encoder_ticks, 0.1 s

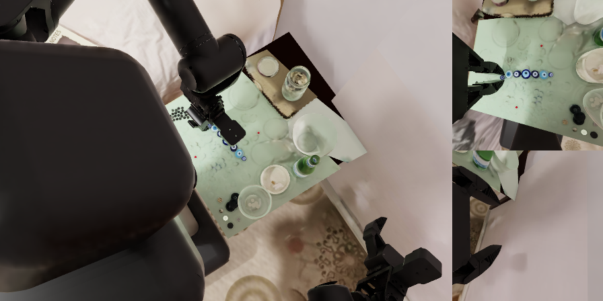R joints 9 -9 -17 -115 10 45 40, 469 -337 159, 78 22 -59, 27 -96 0, 94. L joints -69 40 -113 -116 74 66 21, 231 155 34, 0 0 -100, -98 -19 0, 12. Camera 137 -102 986, 10 17 -98, 85 -52 0
2154,1950,1856,737,2164,2556,2508,94,1267,2499,765,731,2893,2794,2285,12

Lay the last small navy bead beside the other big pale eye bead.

2154,1950,1856,737,2164,2556,2508,94,1253,2513,749,736,2859,2781,2247,4
